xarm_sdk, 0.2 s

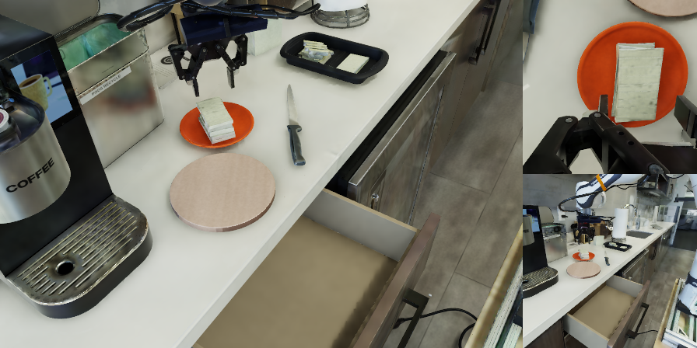R 667 51 303, 0 1 -100, 52 86 1, 66. Camera 108 590 790, 47 -56 -68, -79 -61 -5
arm.set_servo_cartesian([667.0, 51.3, 303.5, 179.6, 0.0, 149.0])
arm.set_gripper_position(635)

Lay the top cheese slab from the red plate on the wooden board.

arm.set_servo_cartesian([670.2, 50.2, 301.3, 180.2, 0.1, 149.2])
arm.set_gripper_position(638)
